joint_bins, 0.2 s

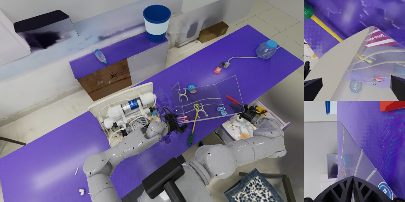R joints 12 20 -80 -43 145 44 76, 152 -688 77, 95 8 -30, -29 -4 -95, 0. L joints 29 -85 1 -97 102 -32 -10, 252 -314 115, -1 -84 -55, 97 11 -20, 87. Camera 82 29 1018, 39 -25 -89, -55 -84 0

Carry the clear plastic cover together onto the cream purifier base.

125 128 131 125 129 126 126 0 129 127 128 127 128 129 129 248
